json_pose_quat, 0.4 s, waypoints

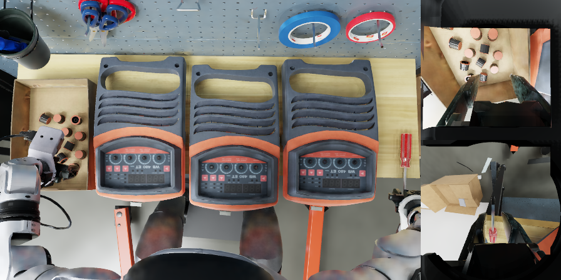R 129 -433 12, 31 -21 -92, 6 98 -21, 27. L 162 347 67, 11 -3 -99, -21 -98 1, 57. Camera 153 0 855, 10 2 -99, 3 -100 -2
{"right": {"position": [0.129, -0.433, 0.012], "rotation": [0.161, 0.011, 0.981, -0.107], "gripper": 0.027}, "left": {"position": [0.162, 0.347, 0.067], "rotation": [0.011, 0.993, -0.103, 0.057], "gripper": 0.057}}

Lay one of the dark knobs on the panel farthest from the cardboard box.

{"right": {"position": [0.129, -0.433, 0.013], "rotation": [0.163, 0.009, 0.981, -0.107], "gripper": 0.028}, "left": {"position": [0.158, 0.348, 0.063], "rotation": [0.009, 0.992, -0.117, 0.041], "gripper": 0.048}}
